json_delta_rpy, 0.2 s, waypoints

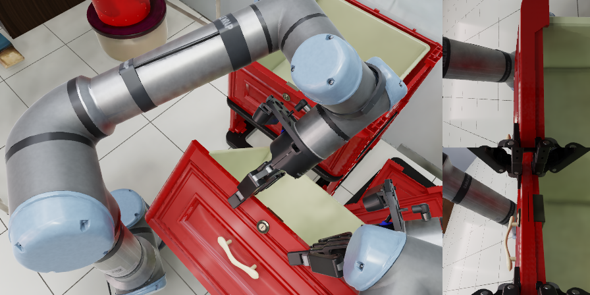R 150 -109 529, -56 63 -54, 70 2 -71, 15. L 153 32 529, -70 24 -67, 70 2 -72, 14. Camera -36 -115 1119, 36 36 -86, 71 -71 0

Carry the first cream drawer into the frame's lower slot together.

{"right": {"position": {"x": 9.2, "y": 18.9, "z": -14.0}, "rotation": {"roll": 0.1, "pitch": -1.7, "yaw": -0.2}, "grip": 0.00}, "left": {"position": {"x": 7.9, "y": 19.3, "z": -13.3}, "rotation": {"roll": 0.1, "pitch": -1.7, "yaw": -0.3}, "grip": 0.00}}
